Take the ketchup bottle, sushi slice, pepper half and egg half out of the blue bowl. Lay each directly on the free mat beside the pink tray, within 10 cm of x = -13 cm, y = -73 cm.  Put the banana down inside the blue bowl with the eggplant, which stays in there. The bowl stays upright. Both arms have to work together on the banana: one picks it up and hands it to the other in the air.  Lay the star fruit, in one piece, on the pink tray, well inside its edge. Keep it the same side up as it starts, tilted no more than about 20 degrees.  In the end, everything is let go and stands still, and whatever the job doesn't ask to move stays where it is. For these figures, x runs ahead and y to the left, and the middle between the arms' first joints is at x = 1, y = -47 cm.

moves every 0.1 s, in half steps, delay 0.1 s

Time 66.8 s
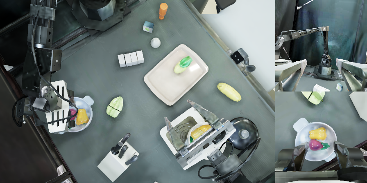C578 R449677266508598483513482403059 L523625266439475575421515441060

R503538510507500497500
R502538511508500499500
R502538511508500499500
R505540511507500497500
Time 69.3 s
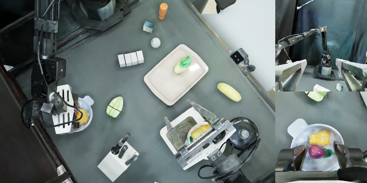C578 R450687266509598485513484402059 L523625266439475575421515441060

R503516500
R503516500
R503516500
R503518500
R504518501
R504518501
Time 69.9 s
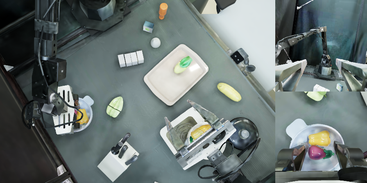C578 R450688265509598484513483402060 L523625266439475575421515441060

R503518502
R503508502
R500504503
hold
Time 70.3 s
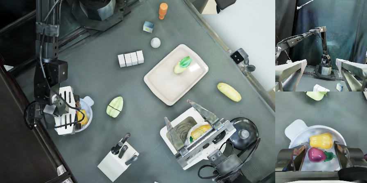C578 R450690265509598485513484402060 L523625266439475575421515441060

hold
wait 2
R503498500503500500460
R500498500503500500460
R500498497500500500460
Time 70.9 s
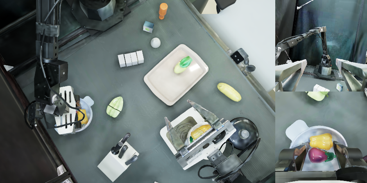C578 R450690266509599486513485402057 L523625266439475575421515441060

R498498496500502500460
R500498497500502500460
hold
hold
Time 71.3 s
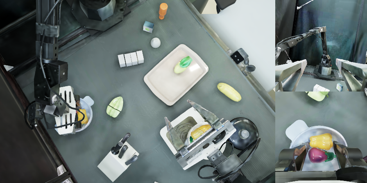C578 R450691266509599486513485402057 L523625266439475575421515441060

hold
hold
R500490497497500500490
R501482498
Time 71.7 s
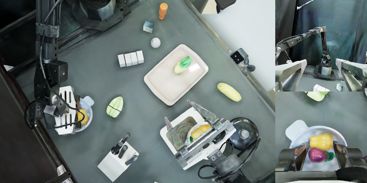C578 R450690266509599486512485402057 L523625266439475575421515441060

R503468502
R505452506
R504430508
R505418511
R504416505
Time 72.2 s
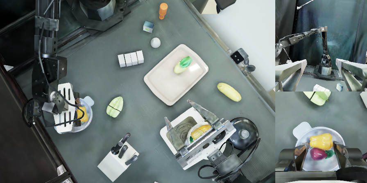C578 R451684268509599487512486402057 L523625266439475575421515441060

R503422502497500500490
R500446500
R501468498
R500482497
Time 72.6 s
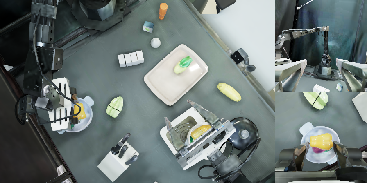C578 R452675269510599488512487402057 L523625266439475575421515441060

R500482497
R498482496
R498482496
R500488497
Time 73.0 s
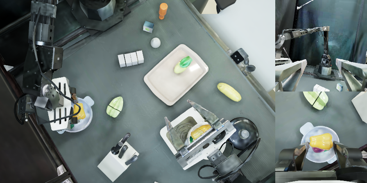C578 R452674268509599487512486402057 L523625266439475575421515441060

R501494498
hold
hold
hold
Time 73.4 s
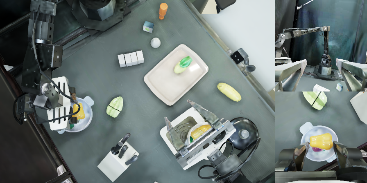C578 R452673268509599486512485402057 L523625266439475575421515441060

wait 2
R521502522499490502490
R541502542499478504490
R540506541499480504490
R545510547500478503490
R547512558502476504490
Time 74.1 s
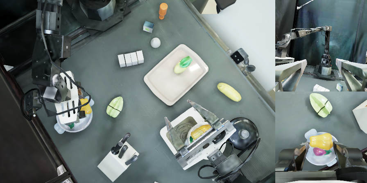C578 R457672273508598485521483404057 L523625266439475575421515441060

R554512566501472506490
R560514567501470506490
R560516567501468506490
R557516568501468506490
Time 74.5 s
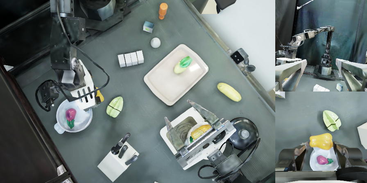C578 R467672282508598484537482409057 L523625266439475575421515441060

R556516570503470507490
R556518570503470507490
R556518570503470507490
R556518570503470507490
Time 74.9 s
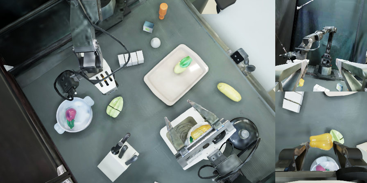C578 R478672293507598484553482417057 L523625266439475575421515441060

R554518568503470507490
R554520568503472507490
R552520569503472507490
R553520570503472507490
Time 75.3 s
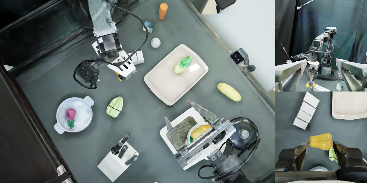C578 R488673303507598483568483428057 L523625266439475575421515441060

R552520569504472508490
R553520567504470508490
R552520569504470508490
R550520568503472510490
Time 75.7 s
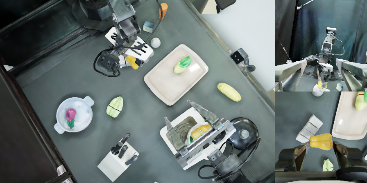C578 R499673313508598483579484442057 L523625266439475575421515441060

R549522569503472510490
R549522569502470511490
R547522568502470511490
R548520566502470511490
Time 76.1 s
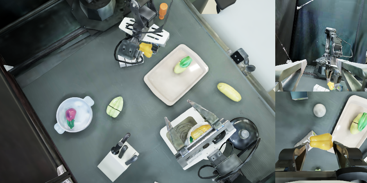C578 R510674324508598483589485456057 L523625266439475575421515441060

R547520565502470511490
R547522565503470512490
R547526561502472514490
R551530559501472513490
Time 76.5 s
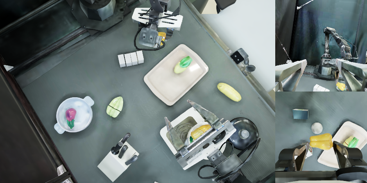C578 R520675335508598483595488473057 L523625266439475575421515441060

R548532556499472512490
R529526535500482510490
R517538522501490508490
R510550514501494508490
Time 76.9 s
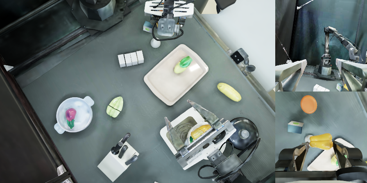C578 R528677344508598484599490486057 L523625266439475575421515441060

R510554514500496507490
R504552515501496508490
R495550514501496508490
R489546509503498510490
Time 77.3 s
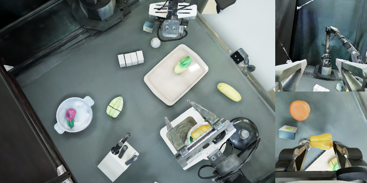C578 R532682345509598483599489488057 L523625266439475575421515441060

R485544507503498510490
R482540504503500510490
R484540506501500508490
R482540504501500508490
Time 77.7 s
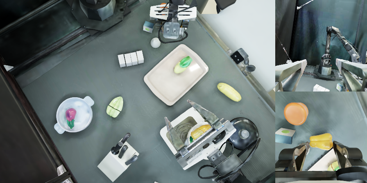C578 R533686346509598483599489489057 L523625266439475575421515441060

R482538504501498508490
R482532504502498511490
R479526505502500511490
R482522504503500510490
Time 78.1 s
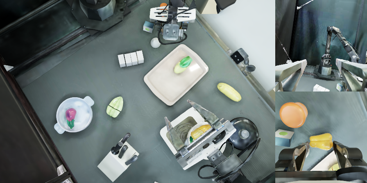C578 R533688346509598483599489489057 L523625266439475575421515441060

R482520504501500508490
R482522504503500510490
R482520504501498508490
R485518504503498507490
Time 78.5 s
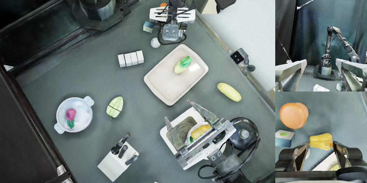C578 R532689346507598483599491489057 L523625266439475575421515441060

R490510503
R494506501
hold
hold
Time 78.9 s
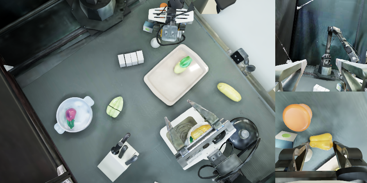C578 R531691347505599484599493489057 L523625266439475575421515441060

hold
hold
hold
R501500498500502500514 L520514502492500497495
L540528506484502491495
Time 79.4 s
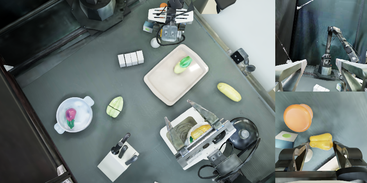C578 R531691347505599484599493490057 L523625266438475575421515440060

R500470503 L563542511477504488500
R498442506 L572546512475506487500
R504434505 L559540507479504488500
R500428493 L553538506481502489500
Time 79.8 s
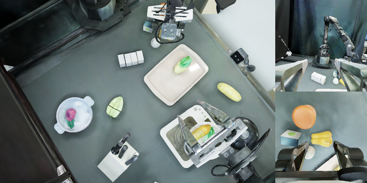C578 R529687347503599485599495488060 L533632267439489578421512440056

R493422483 L554540504481502489500
R489418475499502494500 L559542507479504488500
R478440455501510496500 L559542507479504488500
R470464439502512497500 L557542506479504488500
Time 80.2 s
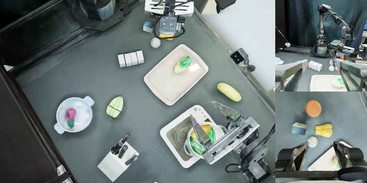C578 R526676345503599485599495489060 L542638268439502580421510440056

R463480427502514497500 L557544506479504488500
R478484448501510496500 L541532505484502491500
R478488448501510496500 L539532503484502491500
R473488441502510497500 L545536503483502490500
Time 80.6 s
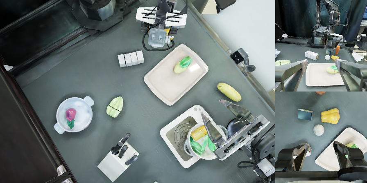C578 R519674335502599488598496482060 L550644269441514580421508440056

R463490424502514497500 L556540508481504489500
R476492444502510497500 L543528506487504491500
R477494447501510498500 L540526506487502491500
R474494440501510498500 L544530507483502490500
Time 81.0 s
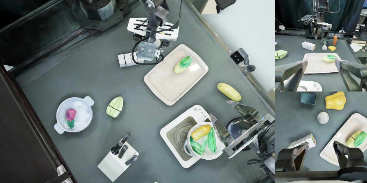C578 R513674326501599490597496477060 L558650270443525578420506440056

R462496426504514498500 L558534512481504489500
R473494444501510498500 L543524511487504491500
R473494444501510498500 L540526509487502491500
R473494439501510498500 L543532509484502491500
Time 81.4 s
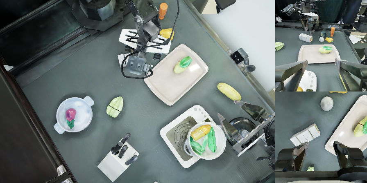C578 R507674316501600492596497471060 L565654270445535576420505440056

R460496425503514500500 L557538513481504489500
R472494443501510498500 L543526511486504492500
R475494443501508498500 L542524510486504492500
R471494437501508498500 L545530510484504491500
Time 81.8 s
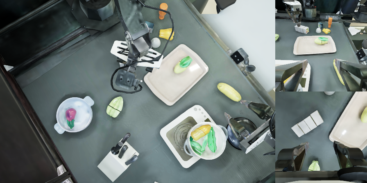C578 R501675307500600495594498466060 L572659271448545573420504441056

R461492423501514498500 L558536512481504489500
R470492442500512497500 L543528511486504492500
R473492441500510497500 L542526510486504492500
R469492434501508498500 L545530510483504493500
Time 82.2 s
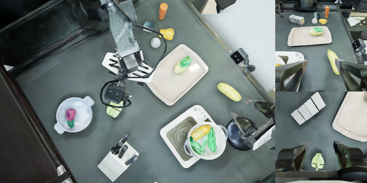C578 R495675297500600497592499461060 L580665272452555569419502441056

R461492423501512498500 L556536511480504490500
R470492442498510499500 L545524510487504493500
R472490446498508499500 L539520508490504493500
R476490448500506500500 L534520507489504495500
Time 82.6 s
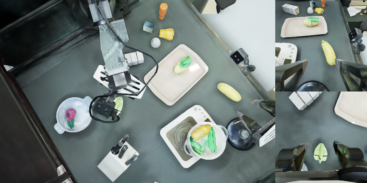C578 R489676288499600499590500456060 L587670273455563563419501442056

R473488444498508499500 L534522507489504495500
R475488453498508499500 L533518509491504496500
R480488459498506499500 L527514507491504496500
R489488470 L519508508495502497500
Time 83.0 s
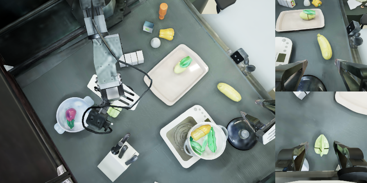C578 R484676281499600501588501453060 L591673273458568560418500442056

R491488474 L514506508497502498500
R491486474496504499500 L517506507
R491486474 L517506507496504499500
R491486474497504498500 L517506507
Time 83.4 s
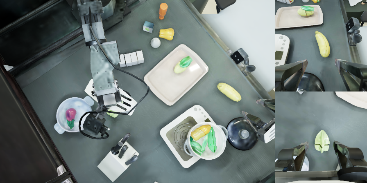C578 R483676278499600502587502451060 L593674274459570558418500442056

R490488476 L515506506497504498500
R490486476496504499500 L517506504
R492486480 L514504508
R497486483 L510502507
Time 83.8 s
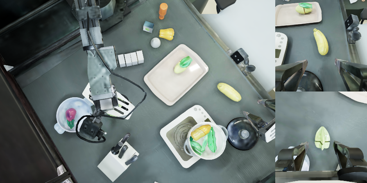C578 R481676276499600502587502450060 L595675274460572556418499443056

R498486486 L508500506
R499484487 L508500506
R498486489 L508498506
R498486489 L508498506
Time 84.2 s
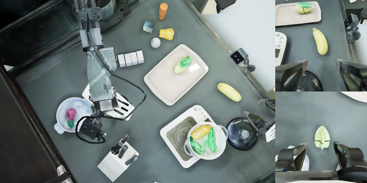C578 R481676275499600502587502450060 L595676274460572557418499443056

R498488489 L507498505
R499490494
R500492497
R501494498
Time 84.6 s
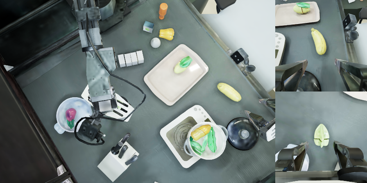C578 R481675274499600501586501450060 L596676274461572557417499444056

R501494498
R500496500
R500496500
R500496500
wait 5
L490514507
L484526516
